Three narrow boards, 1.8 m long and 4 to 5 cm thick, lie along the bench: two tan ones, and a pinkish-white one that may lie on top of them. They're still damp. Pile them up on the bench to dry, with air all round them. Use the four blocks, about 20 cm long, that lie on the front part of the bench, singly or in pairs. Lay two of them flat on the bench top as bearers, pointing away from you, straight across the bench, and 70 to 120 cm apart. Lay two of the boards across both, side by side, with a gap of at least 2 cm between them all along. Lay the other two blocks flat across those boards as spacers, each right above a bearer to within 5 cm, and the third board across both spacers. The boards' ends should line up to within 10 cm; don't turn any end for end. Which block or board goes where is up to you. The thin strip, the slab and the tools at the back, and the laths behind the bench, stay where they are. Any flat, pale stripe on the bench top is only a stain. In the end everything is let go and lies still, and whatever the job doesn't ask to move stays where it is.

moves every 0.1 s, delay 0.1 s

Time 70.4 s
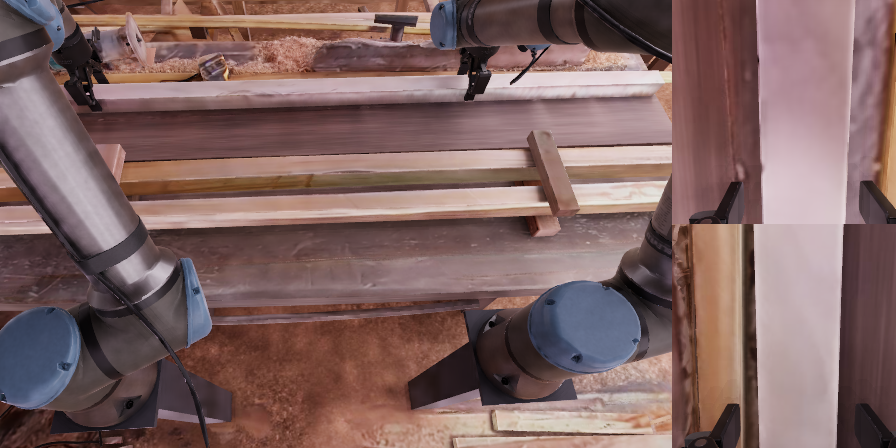C563 R584684437500600500506500400077 L372685423501600500494500600077

R500500500500500500460 L500499500500500500460
R500500500500500500460 L500499500500500500460
R500499500500500500460 L500499500500500500460
R500499500500500500460 L500500500500500500460
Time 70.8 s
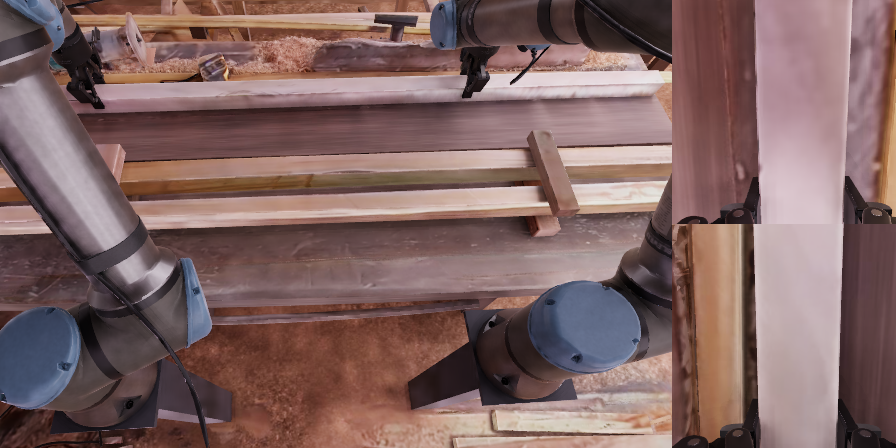C563 R584684437500600500506500400047 L372684424501600500494500600051

R500499500500500500460 L500499500500500500460
R502489494500500500460 L502489494500500500460
R505479487 L505479487
R510469474 L510470474
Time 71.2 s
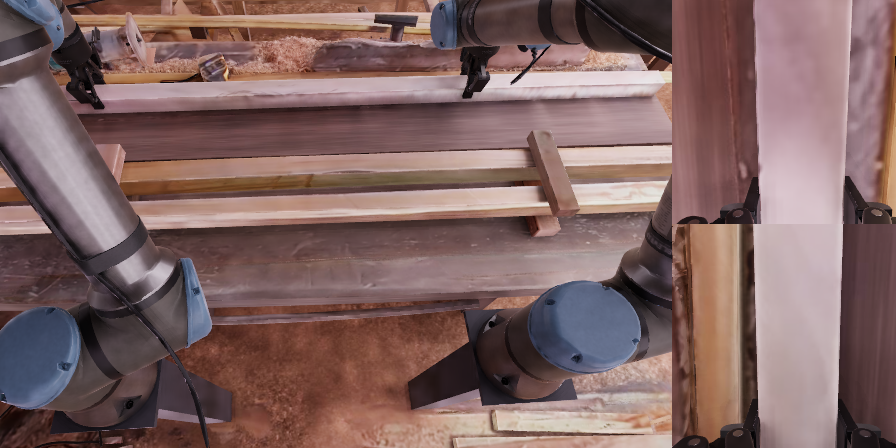C563 R584683436501600499506499400047 L372683422501600500494500600051

R513468465 L513469465
R515468458 L516469458
R515468458 L515468459
R515468458 L516469459
